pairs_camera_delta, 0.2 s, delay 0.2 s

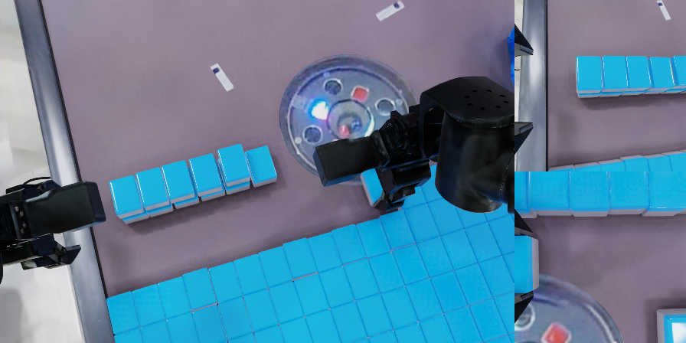R 179 19 951, -12 36 93, -27 -91 31, 51. L -255 68 840, 22 2 97, 25 97 -8, 66. Camera 925, 0 -33 -94

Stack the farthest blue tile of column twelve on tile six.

R: position x=-2 y=-1 z=-6 rotation rx=+0.0 ry=+0.0 rz=+0.1 grip=-13 | L: position x=+0 y=+0 z=+0 rotation rx=-0.1 ry=+0.1 rz=+0.1 grip=+1
